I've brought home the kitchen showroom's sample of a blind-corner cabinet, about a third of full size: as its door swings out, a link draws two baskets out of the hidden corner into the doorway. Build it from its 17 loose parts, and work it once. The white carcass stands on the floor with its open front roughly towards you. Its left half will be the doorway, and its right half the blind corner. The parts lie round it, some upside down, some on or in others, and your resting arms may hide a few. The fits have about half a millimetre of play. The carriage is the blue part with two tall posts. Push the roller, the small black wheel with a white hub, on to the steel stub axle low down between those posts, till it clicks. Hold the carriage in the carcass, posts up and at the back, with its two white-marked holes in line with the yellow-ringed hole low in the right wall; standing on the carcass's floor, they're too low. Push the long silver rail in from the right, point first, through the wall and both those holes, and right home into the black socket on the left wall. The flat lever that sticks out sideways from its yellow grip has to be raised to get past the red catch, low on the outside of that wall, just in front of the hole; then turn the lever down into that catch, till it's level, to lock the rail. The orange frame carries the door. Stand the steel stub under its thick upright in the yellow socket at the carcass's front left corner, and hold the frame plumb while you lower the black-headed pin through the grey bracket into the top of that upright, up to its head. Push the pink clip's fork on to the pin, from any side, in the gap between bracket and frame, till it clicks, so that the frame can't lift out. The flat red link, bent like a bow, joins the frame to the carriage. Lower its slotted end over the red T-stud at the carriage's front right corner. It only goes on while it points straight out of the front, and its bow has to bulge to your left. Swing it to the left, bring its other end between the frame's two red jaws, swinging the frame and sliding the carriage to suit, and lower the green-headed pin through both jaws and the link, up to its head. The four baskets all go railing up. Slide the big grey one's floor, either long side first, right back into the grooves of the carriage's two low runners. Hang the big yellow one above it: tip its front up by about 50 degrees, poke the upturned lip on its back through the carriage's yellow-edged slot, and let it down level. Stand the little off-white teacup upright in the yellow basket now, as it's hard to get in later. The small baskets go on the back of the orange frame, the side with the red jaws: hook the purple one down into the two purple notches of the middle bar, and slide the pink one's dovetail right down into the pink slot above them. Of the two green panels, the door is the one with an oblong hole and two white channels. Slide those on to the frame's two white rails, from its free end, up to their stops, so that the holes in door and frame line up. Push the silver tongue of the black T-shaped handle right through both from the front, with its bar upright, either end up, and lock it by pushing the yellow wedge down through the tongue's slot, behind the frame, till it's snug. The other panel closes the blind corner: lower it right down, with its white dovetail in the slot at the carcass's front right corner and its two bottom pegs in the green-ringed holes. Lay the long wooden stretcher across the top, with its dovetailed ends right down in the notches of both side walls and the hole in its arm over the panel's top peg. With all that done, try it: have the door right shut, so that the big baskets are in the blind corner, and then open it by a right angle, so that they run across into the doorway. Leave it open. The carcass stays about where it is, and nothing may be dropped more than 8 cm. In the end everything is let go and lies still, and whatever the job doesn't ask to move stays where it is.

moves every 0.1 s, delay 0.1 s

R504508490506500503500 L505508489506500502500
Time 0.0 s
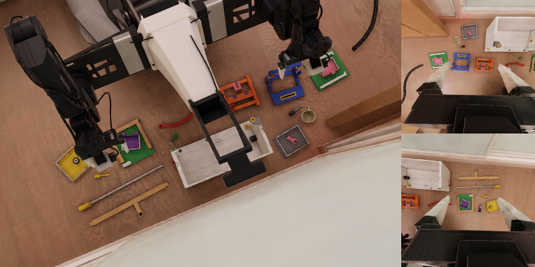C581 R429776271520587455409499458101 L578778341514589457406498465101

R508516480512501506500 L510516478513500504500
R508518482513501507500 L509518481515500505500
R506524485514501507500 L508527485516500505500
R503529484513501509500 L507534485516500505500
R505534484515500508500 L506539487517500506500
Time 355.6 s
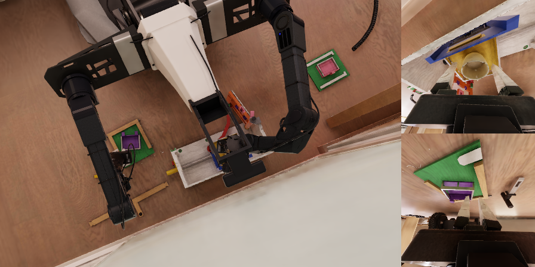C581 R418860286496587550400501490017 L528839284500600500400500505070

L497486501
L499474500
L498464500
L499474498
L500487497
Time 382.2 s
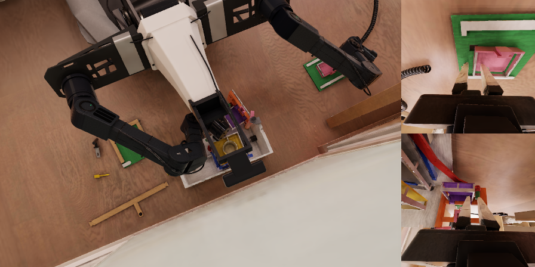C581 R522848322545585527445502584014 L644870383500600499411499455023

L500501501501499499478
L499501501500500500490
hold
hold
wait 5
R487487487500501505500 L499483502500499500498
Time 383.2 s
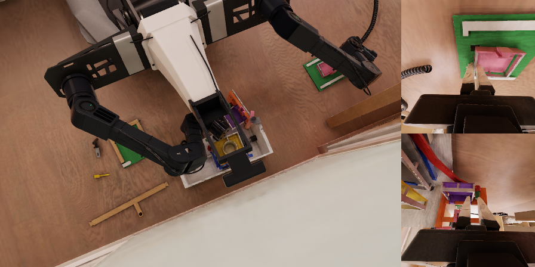C581 R522848322545585527445502584014 L645870383501600499411500455003

R475475474500502509500 L499466505
R471465463500502510500 L485457517499494502498
R472464459499502509500 L480455526498489502498
R474470464499502507500 L469467526500488504498
R476477469500502506500 L466478522502488504498
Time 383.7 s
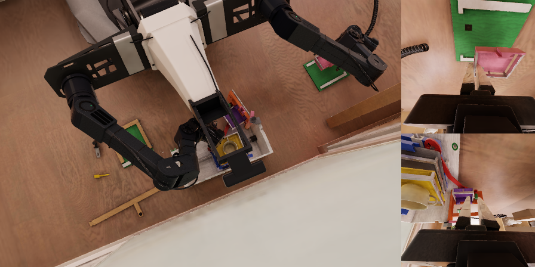C581 R510836310532591526447494585014 L637857389496600497415495448004

R476482473500502506500 L467484516502489504498
R485488481499502504500 L478489511502492503498
R484491481499502503500 L476492508503492503498
R479492481501502504500 L471493506504491504498
R472491477501502505500 L462493506505490506497
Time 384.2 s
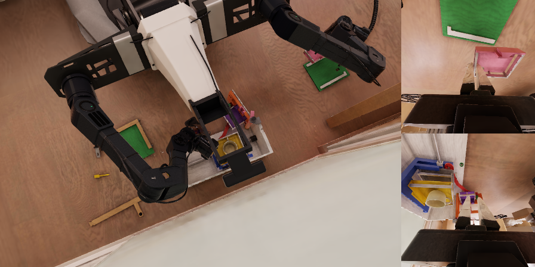C581 R501829301525593525450490586014 L623852395490599499424491436004

R482492481500502503500 L472495504504493505497
R481492481500502503500 L471496502504493505497
R476492479500502504500 L468496502505491504497
R470491474500502505500 L460496502506489506497
R482493482500502503500 L473497502505493505497
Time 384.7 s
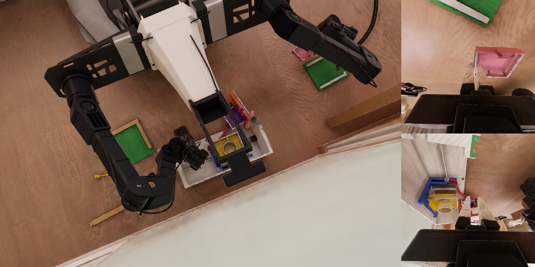C581 R488825291519595525454486587014 L606850397480598505436491424004

R481494482499502503500 L474496501505493504497
R475494481499502504500 L470496499506492504497
R468493477499502505500 L460495498507491506497
R469497475499503504500 L459496496508490507497
R469502474499503505500 L461496493509490507497
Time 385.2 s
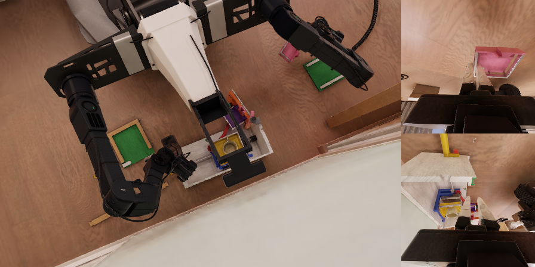C581 R478822283514596524457484589014 L592849396473596511446494416004

R469505476499503506500 L464496491508491506497
R473513478499503505500 L469495483508492504497
R475521480500503505500 L472493477509493503497
R475526481500503506500 L473493471509494502497
R476529483500502506500 L480493465507494499497
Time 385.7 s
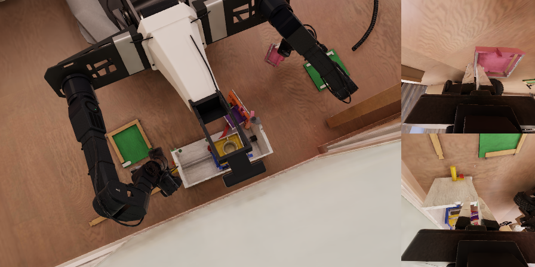C581 R465827273508597523463481591014 L576848391463590521462506408004

R477531484500502505500 L484492461507493497497
R478531485500502505500 L487491461506494497497
R485520492500501504500 L488490459505494495497
R494510498 L488490459505492492497
R499503501 L489490463503494493497
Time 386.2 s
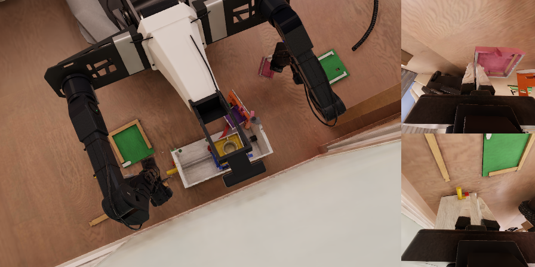C581 R456838266502597522468479593014 L566844374466589531480525405004

R500502501 L487487465502493493497
L486485466503491490497
L487487470501494492497
L485483472500494492497
L484480472500491490497
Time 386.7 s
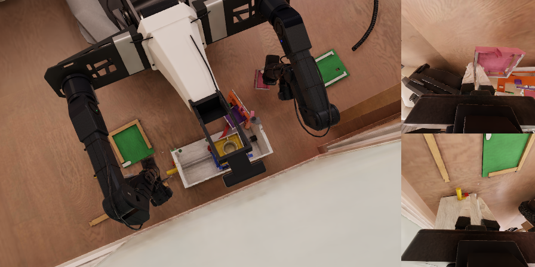C581 R456839267501597522468479592014 L560839363474590534495534406004

L485482474498493493497
L485479478497493493497
L483476479498490490497
L482478483497492494497
L479480482494493495497
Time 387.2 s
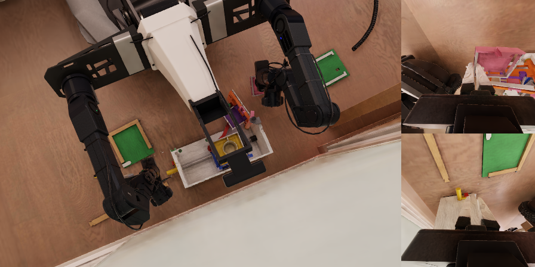C581 R456839267501597522468479592014 L550829353483594530517533407004

L476481481493490492497
L475482486494492495497
L473491486493493497497
L469498482492492496497
L467501484493492496497
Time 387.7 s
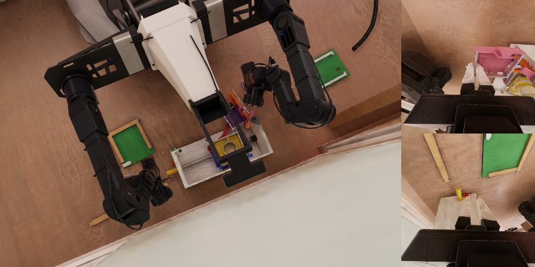C581 R456839267501597522468479592014 L539823345492598517536519409004

L470507481493493496497
L474512478494494496497
L476514476494493496497
L483510483495495497497
L492511485497496498497
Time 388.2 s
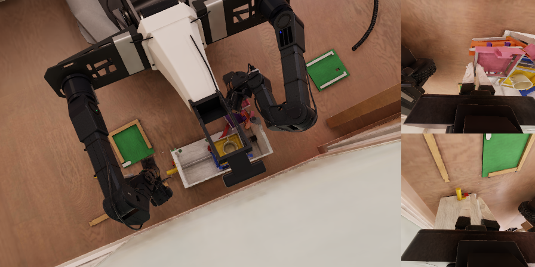C581 R456839267501597522468479592014 L528827336496600506547507412004

L498512484497496497497
L501512482497496497497
L502511486498496497497
L502509488498497498497
L502508490499497498497
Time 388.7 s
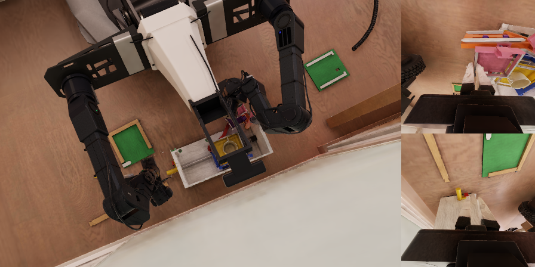C581 R456839267501597522468479592014 L525831330498600501551502414004

L503507492499498498497
L503506493499498498497
L504506494499498498497
L503506492499498498497
L503505493
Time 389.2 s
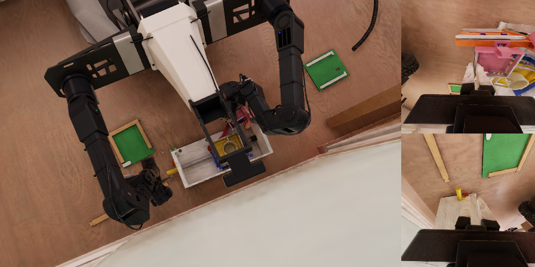C581 R456839267501597522468479592013 L525833327500600499554500416004

L503503495
L504502498
L504501499
L504501499
L504501499
L503501499
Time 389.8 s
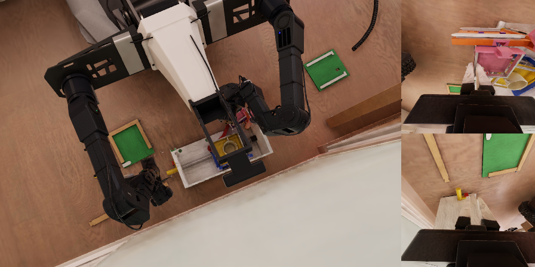C581 R456839267501597522468479592013 L525834326500600499554499416004

L502501499
hold
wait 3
L501502498499499500497
L501505497
L501504499
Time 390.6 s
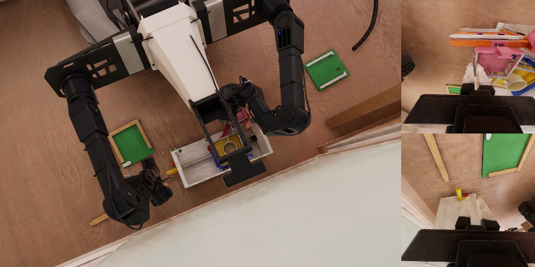C581 R456839267501597522468479592013 L526835325501600499555498416004

L500504500
L499504502
L500503502
L499502502
L499501502
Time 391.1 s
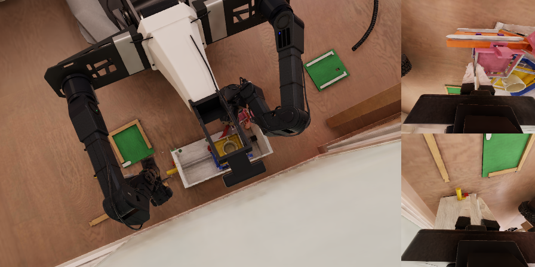C581 R456839267501597522468479592013 L526836324501600498555498417004

L499501502
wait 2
L499500501
L500500500500499500497
L500501500
L499503500
L500504500
L500504500
L500505499
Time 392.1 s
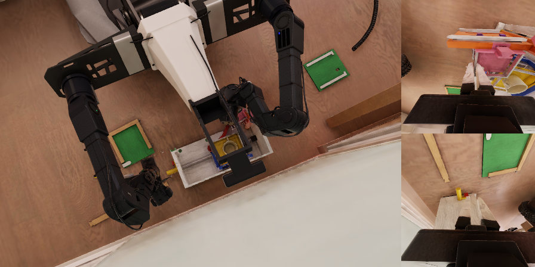C581 R456839267501597522468479592013 L526837325501600498556498417004

L500507499
L500506499
L500506500
L500507500
L500507500
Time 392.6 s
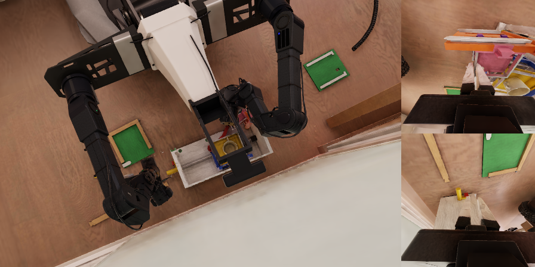C581 R456839267501597522468479592013 L526840325501600498556498417004

L500507500
L500507500
L500506500
L500507500
L500507500
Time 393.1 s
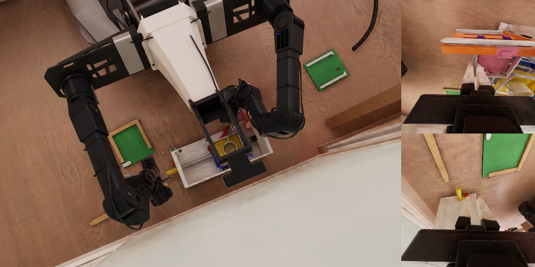C581 R456839267501597522468479592013 L526842324501600498556498417004

L500507500
L500504500
L500500500
hold
L500499500
L500498500
hold
L499498499
L499498499
L499498500500500500514
L500498500500500500511
L500499500500500500508
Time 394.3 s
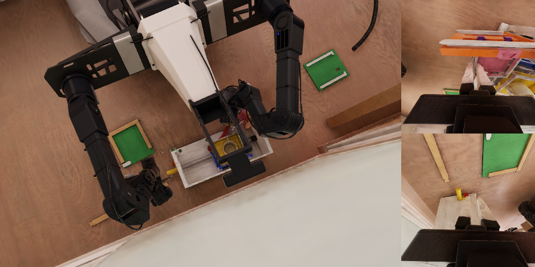C581 R456839267501597522468479592013 L526843325502600498556498417010

hold
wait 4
L499493500
L497487500500500501500
L497477499
L498471499
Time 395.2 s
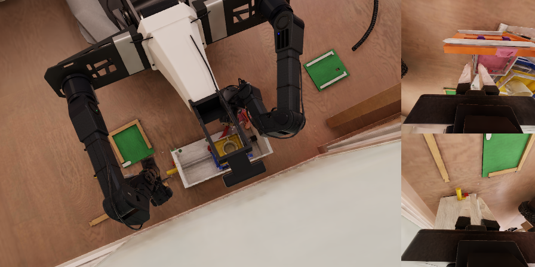C581 R456839267501597522468479592013 L526840325502600499556498417014

L499479498
L499490497
L500498499
hold
hold
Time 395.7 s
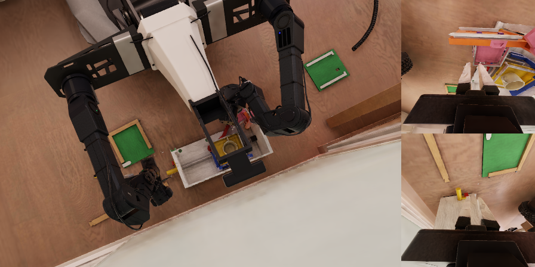C581 R456839267501597522468479592013 L526834324501600498556498417014

L512486510502504499500
L523473519504508498500
L527479526505509494495
L524492527505507491495
L516501525505505492500
L511508529506506491500
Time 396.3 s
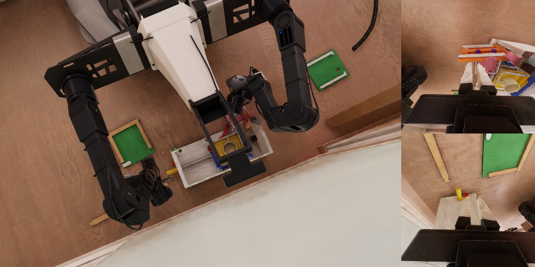C581 R456839267501597522468479592013 L536828334510599504547499412008

L510513532507508488500
L502522527506507490500
L495529517504506494500
L491525506501503498500
L491518502
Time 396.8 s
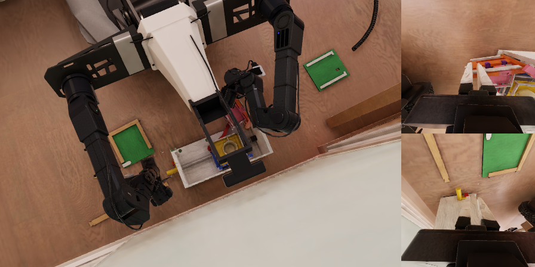C581 R456839267501597522468479592013 L537835343524597509539499408008

L490509497
L488503493
L487500492
L487500491
L486501490
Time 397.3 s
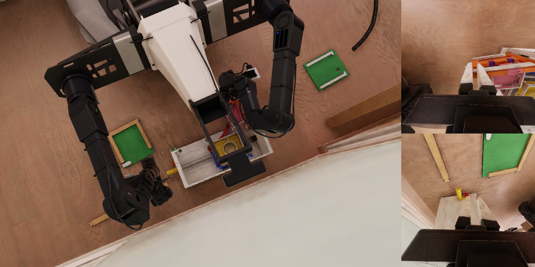C581 R456839267501597522468479592013 L534838343525596511538500407008

L486501489
L483501485498498502500
L481501483498498502500
L481500480
L480500477
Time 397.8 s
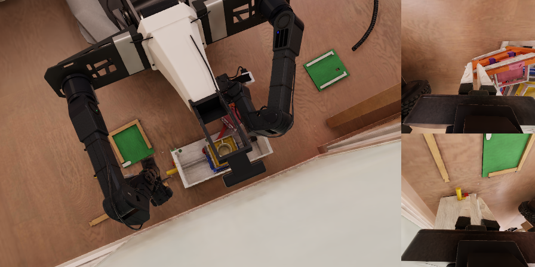C581 R456839267501597522468479592013 L529838339526596511537501407008

L481500475
L482500474498498501500
L485500474
L487500473
L489500472
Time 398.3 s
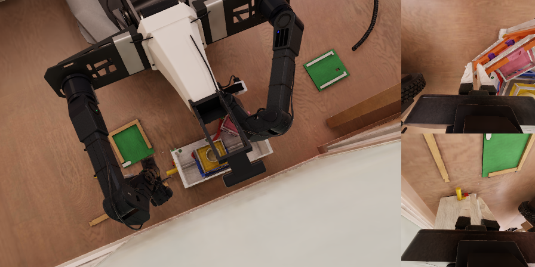C581 R456839267501597522468479592013 L522838330525596511537501407007

L490500472
L492500472
L495501472
L498501474
L499501477
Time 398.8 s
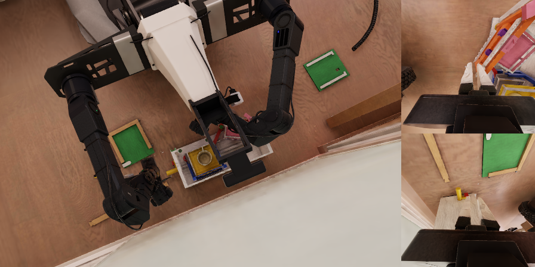C581 R456839267501597522468479592013 L519838320525596511538500408007

L500500482
L500501488
L501501490
L501501490
L502501489
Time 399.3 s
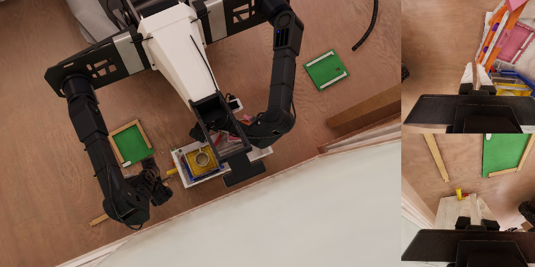C581 R456839267501597522468479592013 L518838314524597510538500408007

L502501489
L502501490
L501501490
L501501493
L501501495
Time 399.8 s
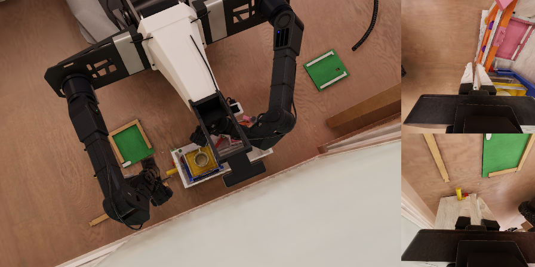C581 R456839267501597522468479592013 L518838310524597509539499408007

L501501498
L501501498
L501501498
L501501498
hold
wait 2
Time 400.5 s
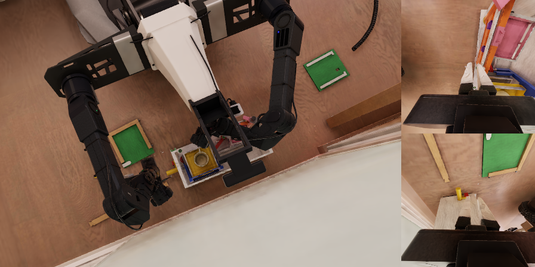C581 R456839267501597522468479592013 L519838309524597509539499408007

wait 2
L500500498
L501500496
L501500494
L501500494
L501500494
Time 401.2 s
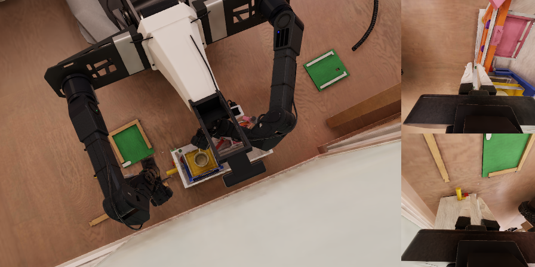C581 R456839267501597522468479592013 L519838308524597509539499408007

L502500494
L502500494
L502501494
L501500497
L501500498
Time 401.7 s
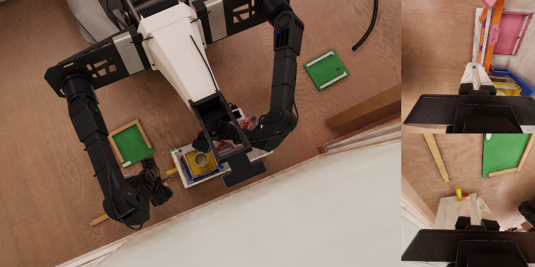C581 R456839267501597522468479592013 L519838306524597510538500408007

L501500498
L501500498
L501500498
L501500498
L501500498
L500500498
hold
L500500500
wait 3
L497484506500500500500
L495467512
L501474524503502503500
L504490535506502507500
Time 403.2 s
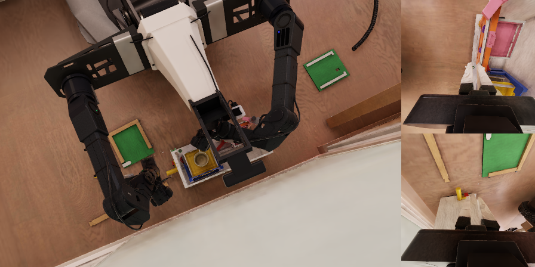C581 R456839267501597522468479592013 L520833307525596509541498409007

L513503542508500505500
L512504531507501503500
L511504530506501504500
L512505534506500505500
L517507541508500505500
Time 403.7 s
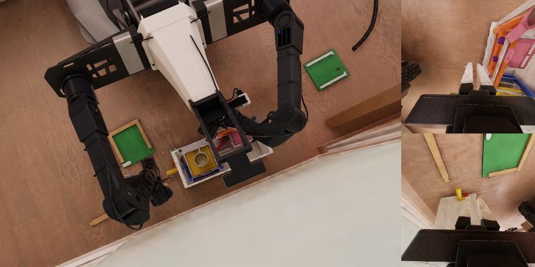C581 R456839267501597522468479592013 L523833321516597517542508410007

L511504529506501504500
L513503528505500504500
L515503532505499506500
L523504540507500506500
L516502529506501504500
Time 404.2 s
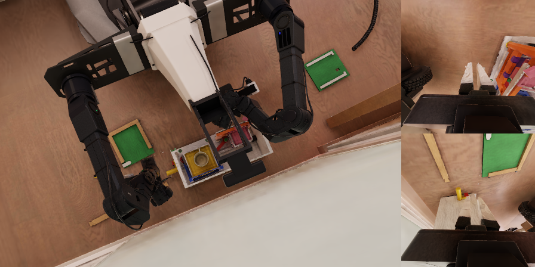C581 R456839267501597522468479592013 L530836334508597524543518412007

L518502526505500504500
L520504527505499507500
L529504534507499507500
L530504535507499506505
L529505534506499506505
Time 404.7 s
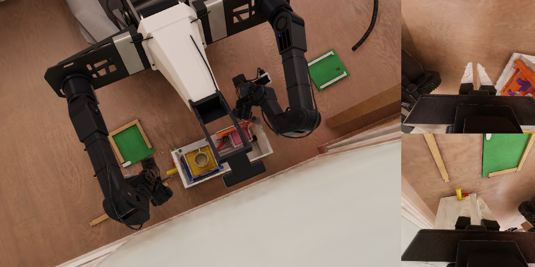C581 R456839267501597522468479592013 L541839345498596529543527414008

L528505535506498506500
L517502527505499504500
L516502529505500504500
L517505530505500507500
L526507538507498506500
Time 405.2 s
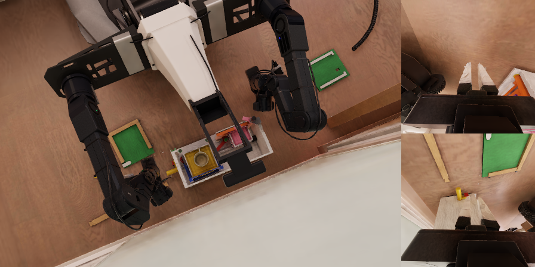C581 R456839267501597522468479592013 L552843354489594531542533415011

L515504529506498504500
L513504530505499504505
L513505532503499506505
L522506540505497505500
L512502533506498505500
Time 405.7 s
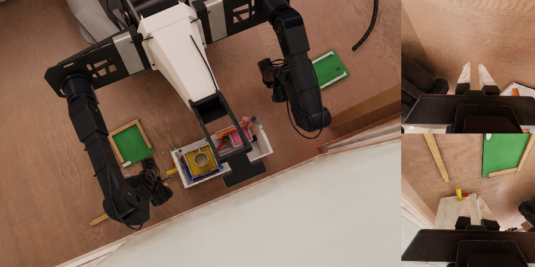C581 R456839267501597522468479592013 L562847364483593532542536417016

L511503532505498504500
L512505532502498505500
L518506540502497504500
L509503533503497504500
L508502533503496503500
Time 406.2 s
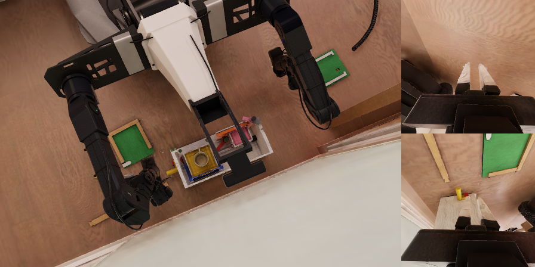C581 R456839267501597522468479592013 L572850376479592532542538418016

L511504533500497504500
L518505538499496503500
L509502531501496503500
L512500527499496501506
L516500525495497501506
